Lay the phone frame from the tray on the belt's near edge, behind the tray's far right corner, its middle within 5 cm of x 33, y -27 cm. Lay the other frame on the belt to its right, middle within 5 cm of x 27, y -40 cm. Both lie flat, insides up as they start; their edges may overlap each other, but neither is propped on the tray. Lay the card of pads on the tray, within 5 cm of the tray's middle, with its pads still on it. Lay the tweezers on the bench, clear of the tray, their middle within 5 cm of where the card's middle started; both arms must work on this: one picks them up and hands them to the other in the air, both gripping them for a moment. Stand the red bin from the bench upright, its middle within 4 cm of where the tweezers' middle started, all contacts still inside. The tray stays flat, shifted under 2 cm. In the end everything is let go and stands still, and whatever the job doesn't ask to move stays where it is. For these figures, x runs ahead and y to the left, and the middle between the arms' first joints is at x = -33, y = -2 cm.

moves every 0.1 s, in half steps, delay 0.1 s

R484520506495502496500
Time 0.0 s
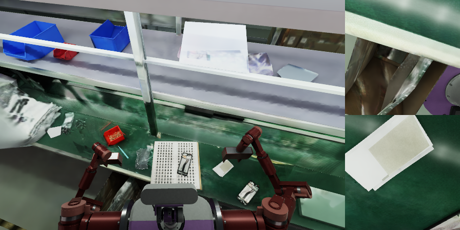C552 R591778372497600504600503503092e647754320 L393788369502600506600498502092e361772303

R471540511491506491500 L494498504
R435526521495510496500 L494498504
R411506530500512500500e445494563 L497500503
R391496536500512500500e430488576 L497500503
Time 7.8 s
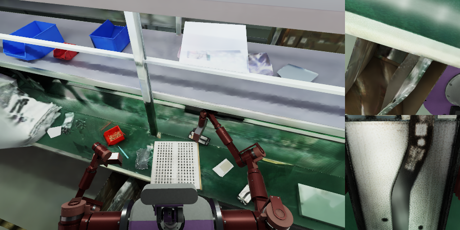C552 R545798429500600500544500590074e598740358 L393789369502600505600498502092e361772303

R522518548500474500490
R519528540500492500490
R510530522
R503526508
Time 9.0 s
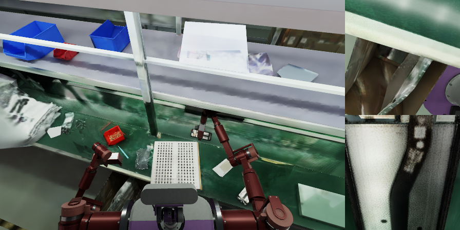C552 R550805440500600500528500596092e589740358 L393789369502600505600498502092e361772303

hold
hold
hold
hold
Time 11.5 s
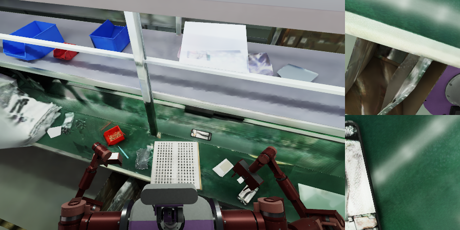C552 R600788336483598489443499582092e667747282 L393789369502600505600498502092e361772303

R535494433497486503500
R524496452497490501500
R518498466498494499500
R509500484
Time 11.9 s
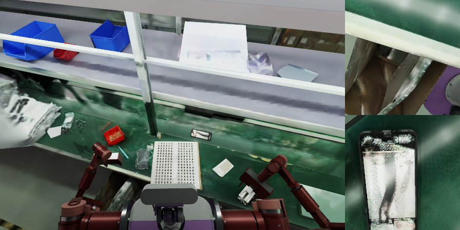C552 R606787324482597486435499576092e676731267 L393789369502600505600498502092e361772303

R504500495e499500497
Re497510503
hold
hold
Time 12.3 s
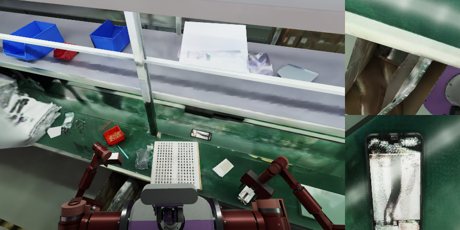C552 R607787322482597486435499576092e677729265 L393789369502600505600498502092e361772303

hold
R512516508505498494500
R524530515510498487500
R535548520515498481500
R542560524520498476500
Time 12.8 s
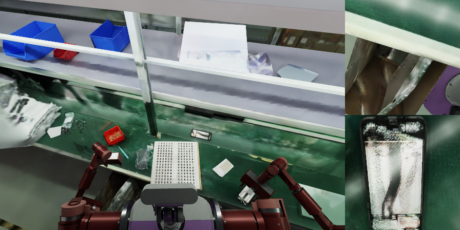C552 R610791325489599491434499575092e677729264 L393789369502600505600498502092e361772303

R530556516515498483500
R518548508506498492500
R509540504
R502532501
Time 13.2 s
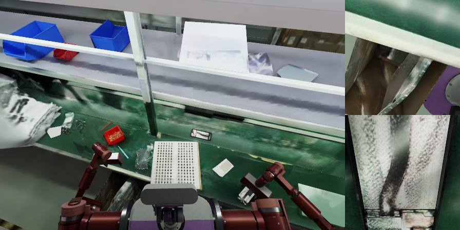C552 R616802328500600500433500574092e677728261 L393789369502600505600498502092e361772303

R500518500
R500504500
R500500500
R500500500
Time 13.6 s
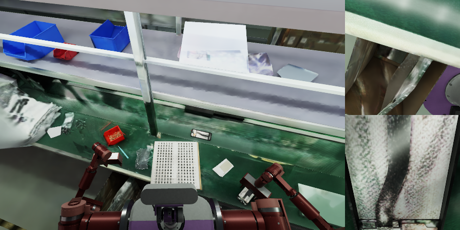C552 R616804328499600499433500574092e677729261 L393789369502600505600498502092e361772303

R504510502
hold
R502498501
R501496498
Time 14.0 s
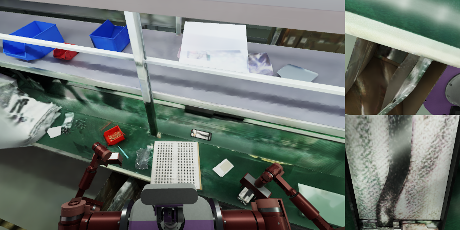C552 R616804328499600499433500574092e677729261 L393789369502600505600498502092e361772303

hold
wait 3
R500498500
R500496500502500501500
R500498500502500501473
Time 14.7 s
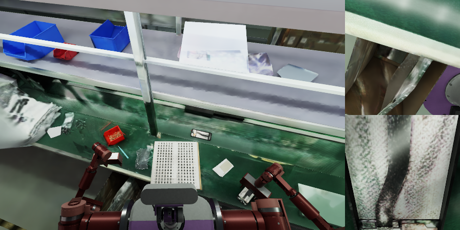C552 R616804328499600500433500574092e677729261 L393789369502600505600498502092e361772303

R501500498500500500473
R500500500500500500490
R500498500500500500492
R500498500500502500492
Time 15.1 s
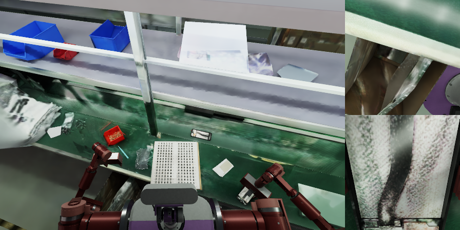C552 R616804328499600500433499574074e677727261 L393789369502600505600498502092e361772303

R500500500500500500492
R500494500
R500488500
R500478500
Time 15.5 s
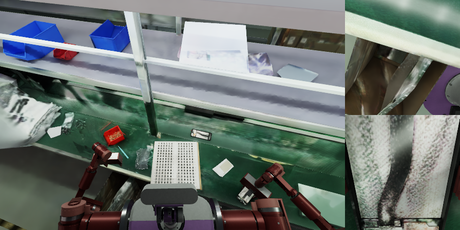C552 R616803328499600500433499574074e677727261 L393789369502600505600498502092e361772303

R500470500
R500480500
R502494501
hold
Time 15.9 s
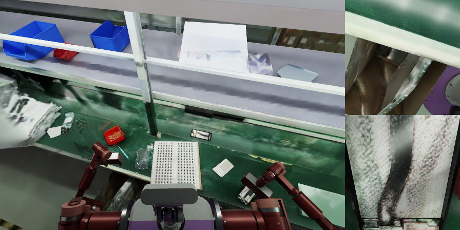C552 R616799328499600500433499574074e678726261 L393789369502600505600498502092e361772303

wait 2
R494496517500506500490
R491492533501512498490
R481492570502522501490
R475494598500530500490
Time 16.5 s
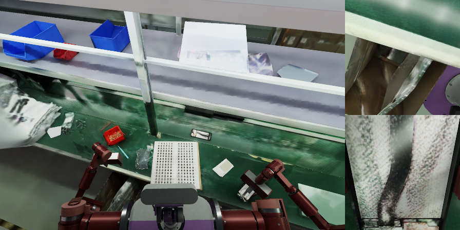C552 R616798333500600500438500579074e674734267 L393789369502600505600498502092e361772303

R468494622502536501490
R464496631502538501490
R466496632501538503490
R466496632501538503490
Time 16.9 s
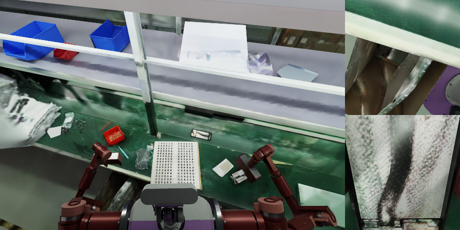C552 R610797358500600500462500592074e660755291 L393789369502600505600498502092e361772303

R466496632502540501490
R464496631502540501490e441500614
R467498630500538500490e443486610
R469496631500538500490
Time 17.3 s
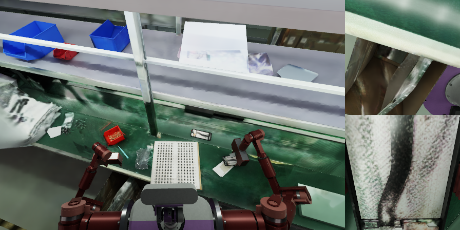C552 R603797389500600500495500600074e644758317 L393789369502600505600498502092e361772303

R468496626502538501490
R468496622502536501490
R473500602500530500490
R476504586500524500490
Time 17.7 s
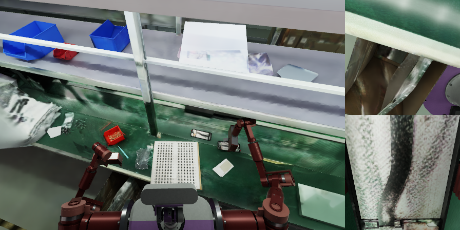C552 R598797411499600500519500598074e632755333 L393789369502600505600498502092e361772303

R483516565500514500490
R486526549
R492528527
R494526513
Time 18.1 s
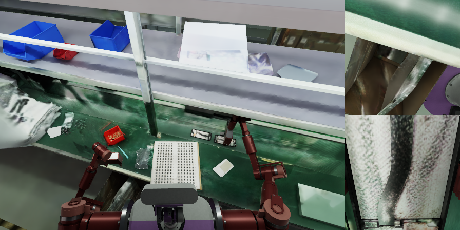C552 R595802424500600500528500596074e624752341 L393789369502600505600498502092e361772303

R498516504500502500519e484512497
R500504500500502500519e484512497
R498500499500500500507
hold
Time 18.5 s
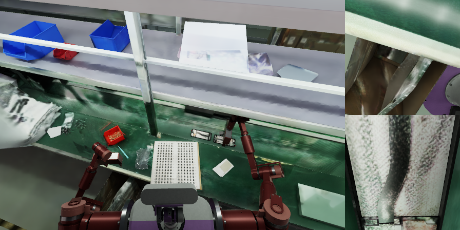C552 R595803426500600501529499596092e622753342 L393789369502600505600498502092e361772303

hold
hold
R499486497
R497470497
R490458469500490500500
